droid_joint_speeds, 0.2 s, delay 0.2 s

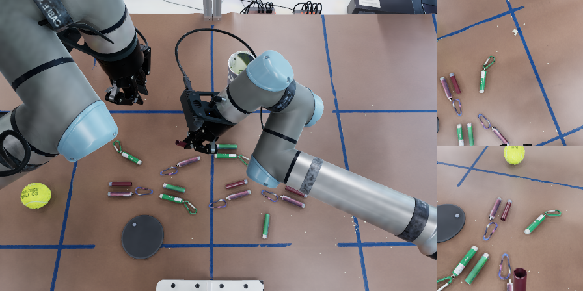R joints 35 -44 73 -42 133 -20, 446 49 124, -16 58 -80, 96 27 0, 12. L joints -46 -137 -105 -64 -121 -123, 499 138 275, 0 0 -100, 93 -37 0, 22. Camera 186 -20 795, 35 -1 -94, -2 -100 1

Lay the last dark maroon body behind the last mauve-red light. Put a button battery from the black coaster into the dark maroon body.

[-0.14, 0.29, -0.05, -0.87, -0.51, -0.34, 1.00, -0.10, 0.01, 0.04, 0.00, -0.06, 0.44, 0.74]
